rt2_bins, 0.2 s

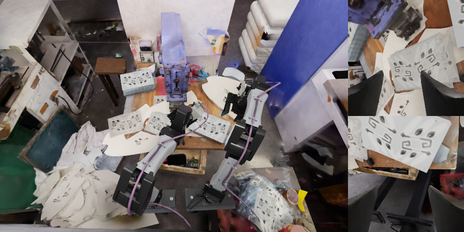R 354 -262 202, 26 28 -92, -25 -91 -34, 73. L 365 -6 212, 81 -19 -56, -53 -63 -56, 53. Camera -93 26 1014, 50 -1 -87, -5 -100 -2

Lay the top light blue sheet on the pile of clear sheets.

0 134 123 115 135 132 124 44 128 111 118 136 115 112 112
